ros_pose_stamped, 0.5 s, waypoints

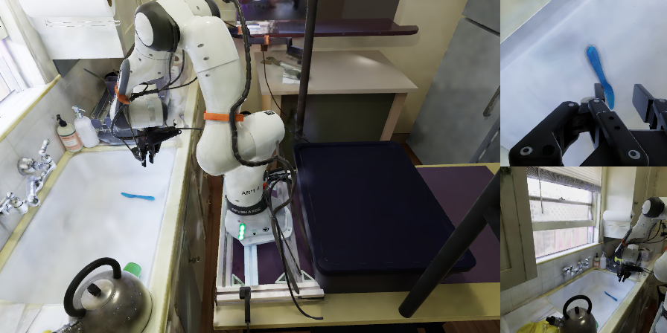R 406 -326 40, 16 12 -98, 55 81 19, 32. Camera -13 617 852, -1 -75 -67, -100 1 0
pose: {position: {x: 0.4059, y: -0.3257, z: 0.0398}, orientation: {x: 0.297, y: 0.949, z: 0.082, w: 0.059}}
gripper: {position: 0.0323}

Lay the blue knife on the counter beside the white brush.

pose: {position: {x: 0.4497, y: -0.3152, z: -0.0996}, orientation: {x: 0.115, y: 0.993, z: 0.000, w: 0.000}}
gripper: {position: 0.0320}
